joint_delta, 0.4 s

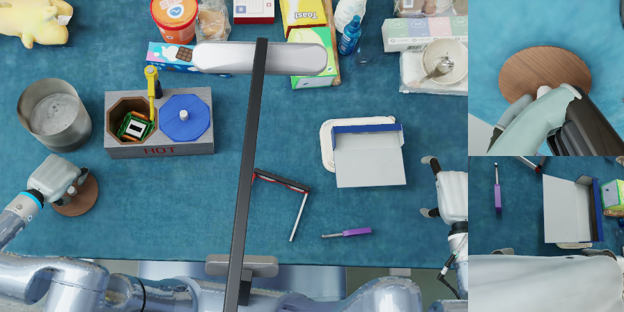R joints 3 -67 1 -94 -89 84 -6, 309 -383 141, 29 47 -84, 92 11 38, 97, tips -21 77 139, -27 160 136, -31 81 85, -49 78 81, -63 79 64. L joints -11 -66 -1 -77 109 60 -1, 250 405 23, -15 -31 -94, 90 -44 0, 36, tips 17 96 121, 36 128 136, 29 80 71, 47 78 67, 63 84 55. Camera -44 -4 1356, 30 3 -95, 10 -99 0

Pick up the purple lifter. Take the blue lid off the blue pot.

L497564497430494494504506t500501499i500500500
